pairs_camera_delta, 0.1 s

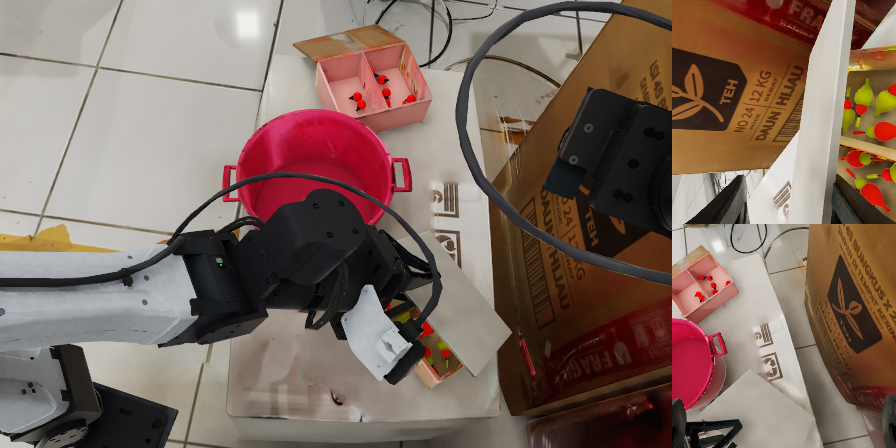R 214 -42 421, 8 -25 97, 94 34 2, 98. L 86 66 616, 82 11 56, -45 74 51, 40. Camera 1049, 10 -41 -91

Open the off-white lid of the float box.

R: position x=+0 y=+0 z=+0 rotation rx=+0.1 ry=+0.0 rz=+0.0 | L: position x=+7 y=-8 z=-4 rotation rx=-5.4 ry=+1.1 rz=+1.1 grip=-1
